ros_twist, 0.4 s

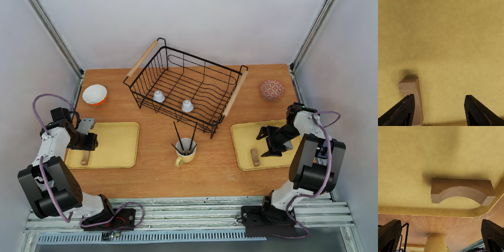R 257 -308 72, 0 46 -89, -100 -8 -4, 75. L 282 401 83, 27 -3 -96, -10 -99 0, 48. Camera -130 -22 951, 49 1 -87, -2 -100 -2

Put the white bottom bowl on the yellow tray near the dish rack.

right_twist: {linear: {x: 0.063, y: -0.032, z: 0.037}, angular: {x: -0.13, y: -0.09, z: -0.05}}
right_gripper: {position: 0.066}
left_twist: {linear: {x: 0.057, y: -0.083, z: 0.045}, angular: {x: -0.03, y: -0.17, z: -0.14}}
left_gripper: {position: 0.055}
